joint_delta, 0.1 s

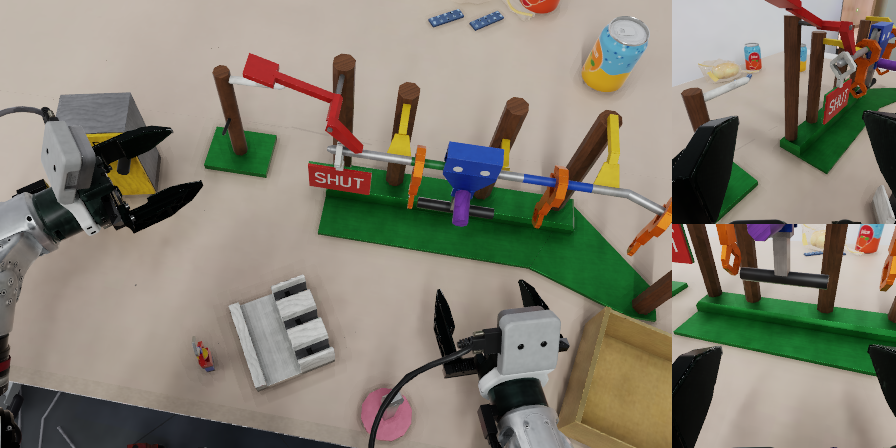R joints 0 -23 -9 -30 24 32 19, 320 -159 89, 92 34 -18, 35 -94 -2, 83. L joints -22 42 18 -6 -40 29 -51, 351 163 184, 69 -73 -1, -73 -69 3, 70. Camera 75 -59 662, 45 10 -89, 22 -97 0

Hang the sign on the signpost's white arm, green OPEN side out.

R467499491399542637435500 L499534501487485529467485
